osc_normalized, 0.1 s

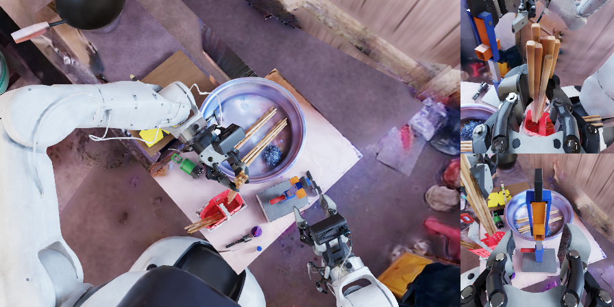R 397 -113 324, 56 79 -26, 82 -58 0, 62. L 355 44 326, -29 -94 -15, -95 26 19, 18. Camera 236 -1 1176, 19 12 -97, 51 -86 0

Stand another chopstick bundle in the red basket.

[0.000, 0.000, 0.000, 0.000, 0.000, 0.000, -0.04, -0.003, -0.004, -0.071, 0.002, -0.001, 0.005, 1.00]
